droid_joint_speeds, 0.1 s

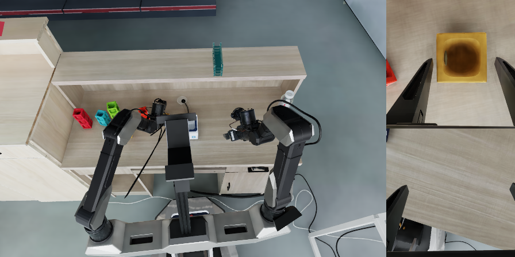R joints 14 95 -26 -30 -2 -1, 326 -256 140, 54 18 -82, 22 -97 -6, 106. L joints -29 141 -88 -18 13 -4, 505 78 34, 62 -20 -76, -31 -95 0, 61. Camera -190 -30 1108, 50 -3 -87, -10 -99 -2

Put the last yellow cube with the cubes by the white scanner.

[0.00, 0.00, 0.00, 0.00, 0.00, 0.00, 0.00, 0.01, 0.10, -0.17, 0.07, -0.01, 0.01, 0.41]
